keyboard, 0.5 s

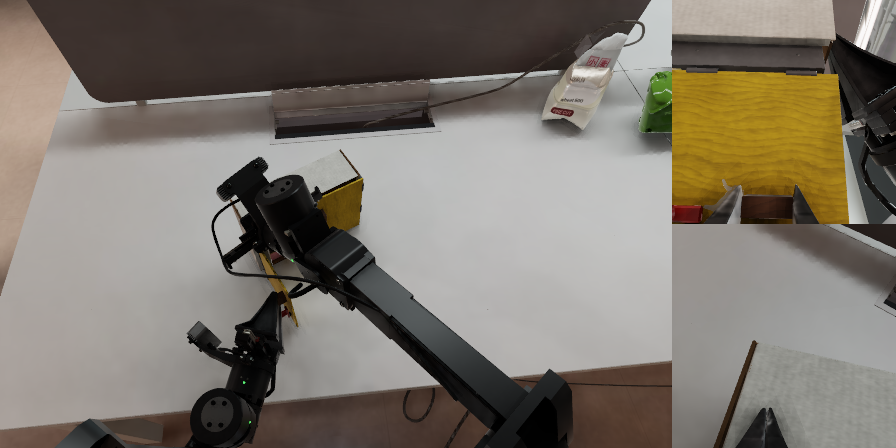R -132 578 358, -55 56 63, 75 0 66, 0. L -99 631 229, 22 -1 98, -3 -100 0, 26. Camera 748, 0 86 51, 100 0 0

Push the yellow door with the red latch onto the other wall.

R> f1 L> d3 r1 w1 x12
